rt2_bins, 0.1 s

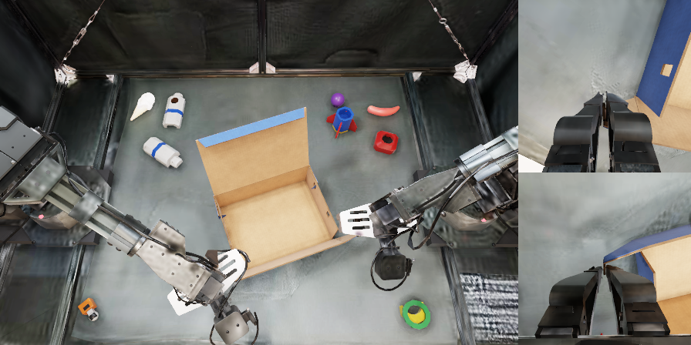R -60 -219 68, 12 9 -99, -8 99 8, 2. L -171 97 66, 15 1 -99, 57 -82 8, 1. Camera -295 -15 828, 43 2 -90, 1 -100 -2

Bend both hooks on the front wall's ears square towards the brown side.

0 128 129 128 123 126 141 255 129 128 128 132 129 116 255
